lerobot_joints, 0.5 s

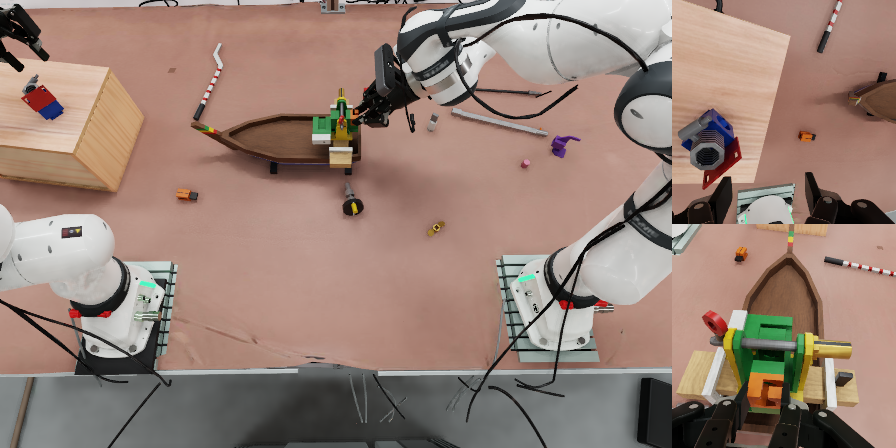R joints 45 12 -2 -129 82 148 -119, 411 -58 170, 1 71 -71, 100 -1 -1, 29. L joints 12 -6 10 -114 -10 89 17, 423 637 360, -21 -30 -93, 13 -95 28, 64. Camera -225 8 1027, 37 -1 -93, -2 -100 0
{"right_j1.pos": 44.5, "right_j2.pos": 12.1, "right_j3.pos": -2.3, "right_j4.pos": -129.2, "right_j5.pos": 82.2, "right_j6.pos": 148.4, "right_j7.pos": -118.6, "right_grip.pos": 33, "left_j1.pos": 11.9, "left_j2.pos": -6.4, "left_j3.pos": 10.4, "left_j4.pos": -114.1, "left_j5.pos": -10.4, "left_j6.pos": 89.2, "left_j7.pos": 16.9, "left_grip.pos": 73}

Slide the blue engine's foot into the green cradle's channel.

{"right_j1.pos": 44.5, "right_j2.pos": 12.1, "right_j3.pos": -2.3, "right_j4.pos": -129.2, "right_j5.pos": 82.2, "right_j6.pos": 148.4, "right_j7.pos": -118.6, "right_grip.pos": 0, "left_j1.pos": 14.3, "left_j2.pos": -3.7, "left_j3.pos": 11.7, "left_j4.pos": -111.3, "left_j5.pos": -5.9, "left_j6.pos": 90.7, "left_j7.pos": -5.3, "left_grip.pos": 73}
